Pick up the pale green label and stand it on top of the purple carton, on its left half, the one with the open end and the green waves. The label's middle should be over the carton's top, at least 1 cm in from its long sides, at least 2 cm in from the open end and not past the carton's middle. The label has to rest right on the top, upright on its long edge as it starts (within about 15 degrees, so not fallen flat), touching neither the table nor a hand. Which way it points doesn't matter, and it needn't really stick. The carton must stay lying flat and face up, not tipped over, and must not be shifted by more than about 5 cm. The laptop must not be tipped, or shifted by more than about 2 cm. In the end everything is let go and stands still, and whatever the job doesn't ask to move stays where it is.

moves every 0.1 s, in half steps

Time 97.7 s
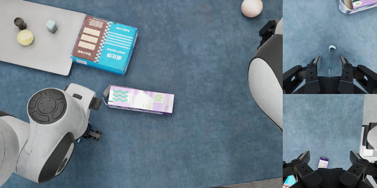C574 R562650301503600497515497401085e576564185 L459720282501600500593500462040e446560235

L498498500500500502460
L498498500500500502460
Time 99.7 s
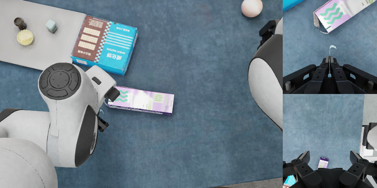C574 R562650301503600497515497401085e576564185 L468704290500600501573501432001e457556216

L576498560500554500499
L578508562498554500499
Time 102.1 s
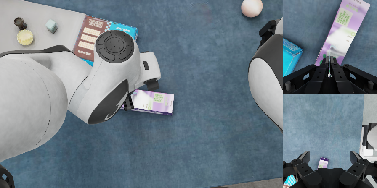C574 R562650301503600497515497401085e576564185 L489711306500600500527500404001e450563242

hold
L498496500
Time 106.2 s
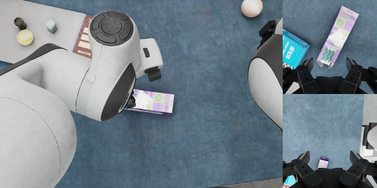C574 R562650301503600497515497401085e576564185 L489693307500600500529500404075e456557223

L498456498502504500516
L505484497
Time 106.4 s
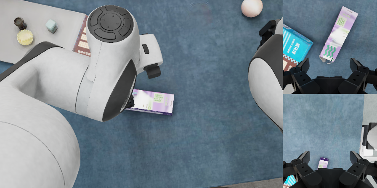C574 R562650301503600497515497401085e576564185 L488689307499600502529502404085e458556218

L509504495496504497500
L511508494495504495500
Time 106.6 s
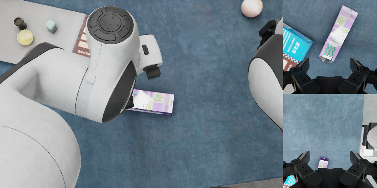C574 R562650301503600497515497401085e576564185 L487689307498600502529502404085e458556217

L512506498497504495500
L512504500497504495500
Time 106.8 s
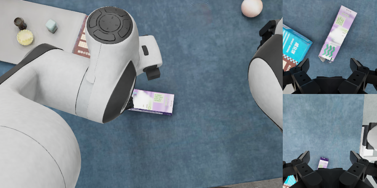C574 R562650301503600497515497401085e576564185 L488689306499600501528501404085e458556217

L510504501
L508504501
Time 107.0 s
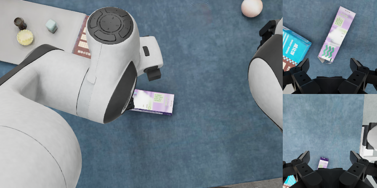C574 R562650301503600497515497401085e576564185 L488689306499600501528501404085e458556217

L506502503
L503500507
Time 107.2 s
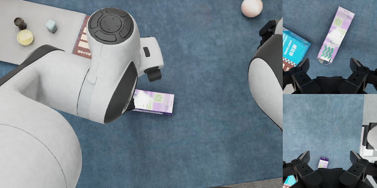C574 R562650301503600497515497401085e576564185 L489689306500600500527500404085e458556218

L503498508
L501498508
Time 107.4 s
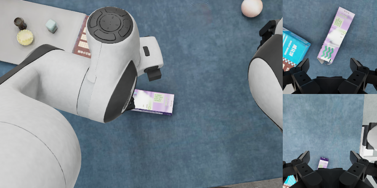C574 R562650301503600497515497401085e576564185 L489690306500600500527500404085e458556218

L501498506
hold
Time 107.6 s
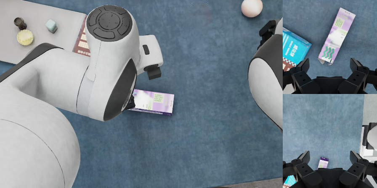C574 R562650301503600497515497401085e576564185 L489689307501600500527500404085e458556219

hold
hold
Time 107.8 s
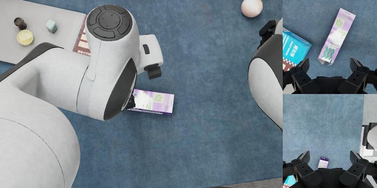C574 R562650301503600497515497401085e576564185 L489689307501600500527500404085e457556219

hold
hold
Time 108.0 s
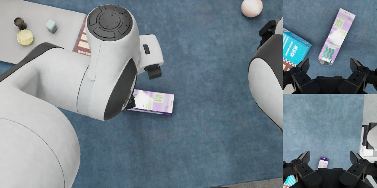C574 R562650301503600497515497401085e576564185 L489689307501600500527500404085e457556219

hold
hold
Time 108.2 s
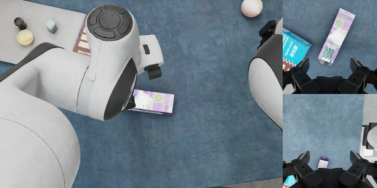C574 R562650301503600497515497401085e576564185 L489689307501600500527500404085e457556219

hold
hold
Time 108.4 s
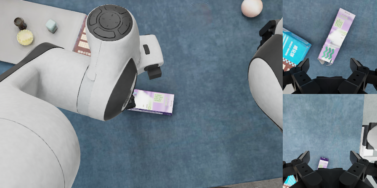C574 R562650301503600497515497401085e576564185 L489689307501600500527500404085e457556219

hold
hold
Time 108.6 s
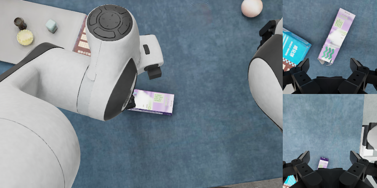C574 R562650301503600497515497401085e576564185 L489689307501600500527500404085e457556219

hold
hold
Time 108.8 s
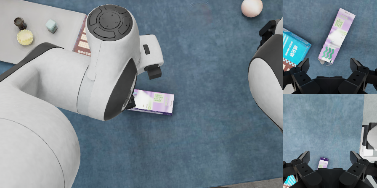C574 R562650301503600497515497401085e576564185 L489689307501600500527500404085e457556219

done
